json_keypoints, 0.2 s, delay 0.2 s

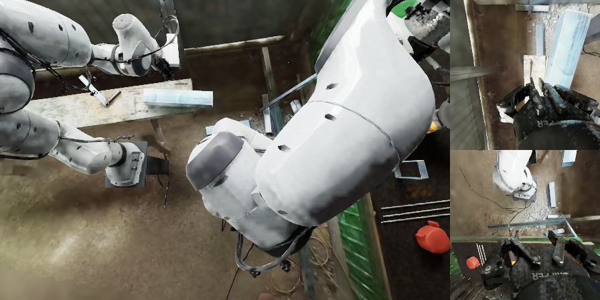R 113 -551 487, -27 13 -95, 96 0 -27, 78. L 392 46 90, 1 -18 -98, -99 -14 1, 19. Camera -90 -208 936, 13 -1 -99, -1 -100 1
{"right": {"points": [145.8, -566.9, 601.1, 66.4, -550.9, 500.0, 160.4, -550.6, 473.4]}, "left": {"points": [390.1, 67.5, 207.8, 372.3, 43.3, 90.0, 411.0, 48.7, 89.5]}}

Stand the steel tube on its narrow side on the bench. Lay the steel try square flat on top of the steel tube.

{"right": {"points": [185.9, -529.4, 561.6, 97.9, -503.0, 470.3, 188.5, -507.0, 434.0]}, "left": {"points": [380.5, 103.8, 212.6, 363.4, 83.9, 93.8, 401.9, 92.6, 93.4]}}
